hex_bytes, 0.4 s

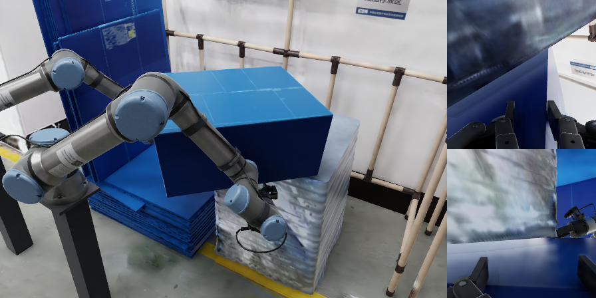R 112 831 1062, -14 24 96, -99 3 -15, 87. L -60 822 1495, 97 -24 -6, -2 -32 95, 36. Camera 1463, 1 54 84, 100 -1 0

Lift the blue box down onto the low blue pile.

8169197B68008008000107A179670E8077FB80697E
